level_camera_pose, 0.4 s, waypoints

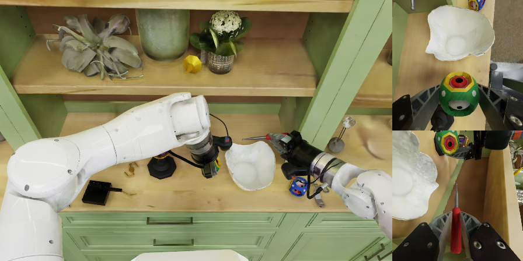R 247 699 571, -59 27 76, -29 -95 12, 16. L 61 783 525, 26 95 19, 12 17 -98, 54. Camera 909, 2 76 65, 100 -2 0
R562675393441527576471405512016 L515696381526595519512517402054

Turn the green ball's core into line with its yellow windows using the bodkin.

R548676394449529581507408538000 L493709374491600500505500400048
